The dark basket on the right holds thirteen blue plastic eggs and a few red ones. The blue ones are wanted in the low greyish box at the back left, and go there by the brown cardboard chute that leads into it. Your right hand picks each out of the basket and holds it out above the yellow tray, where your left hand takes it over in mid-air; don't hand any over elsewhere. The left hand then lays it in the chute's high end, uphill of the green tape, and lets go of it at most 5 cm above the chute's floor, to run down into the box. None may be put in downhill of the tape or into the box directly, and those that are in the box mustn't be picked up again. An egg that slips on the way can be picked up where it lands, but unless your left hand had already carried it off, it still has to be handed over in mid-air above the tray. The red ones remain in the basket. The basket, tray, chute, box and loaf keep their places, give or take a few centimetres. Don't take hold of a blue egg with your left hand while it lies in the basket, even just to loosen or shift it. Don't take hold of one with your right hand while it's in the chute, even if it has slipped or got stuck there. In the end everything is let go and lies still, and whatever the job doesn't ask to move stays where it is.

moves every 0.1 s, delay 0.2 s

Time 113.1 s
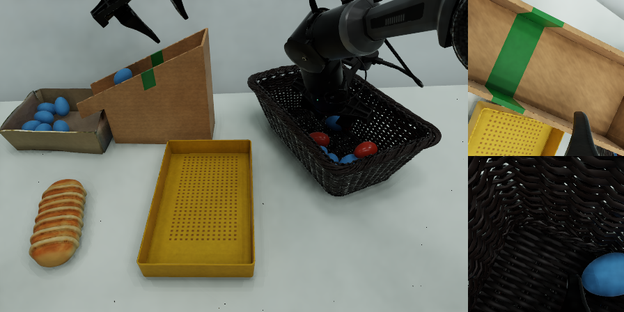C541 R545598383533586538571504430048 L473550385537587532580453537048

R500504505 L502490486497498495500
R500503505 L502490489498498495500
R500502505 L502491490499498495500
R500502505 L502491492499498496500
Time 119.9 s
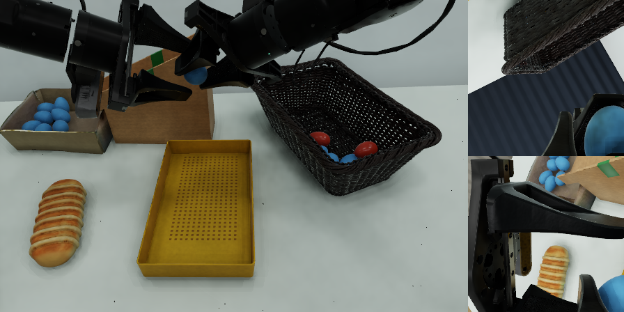C541 R483553351423556531564570533033 L484553352585548522503454589064

R495497497 L503502497
R497498498 L502501498
R498499498
hold
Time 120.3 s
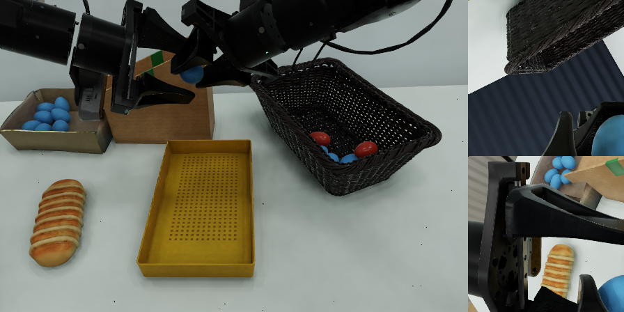C541 R482552350422555530562570534033 L485554352585548521503454589064

hold
hold
hold
L500500500500500500460
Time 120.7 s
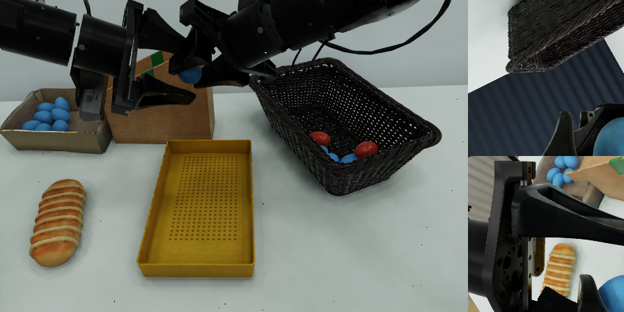C541 R482552349421555529562570535033 L486554351585548521504455589064

L500500500500500500460
L500500500500500500460
L499499501500500500469
L499499502500500500474
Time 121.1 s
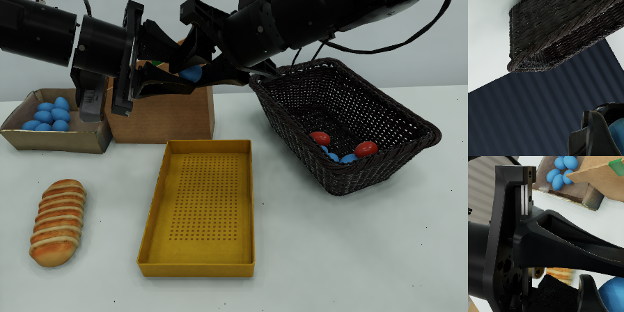C541 R482552350421554530562571535033 L486554351586547520504455589030

L499499502500500500474
L499499502500500500474
L499499502
L499499501
hold
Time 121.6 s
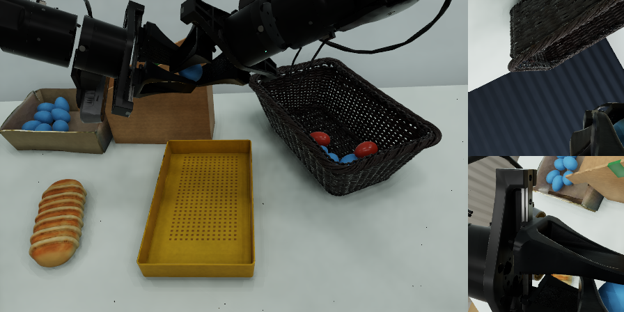C541 R482552350422554530562571534033 L486554351586547520504455589027

hold
hold
R500500498500500500514
R501499498500500500511
R505497497500500500506 L497498501501501501490
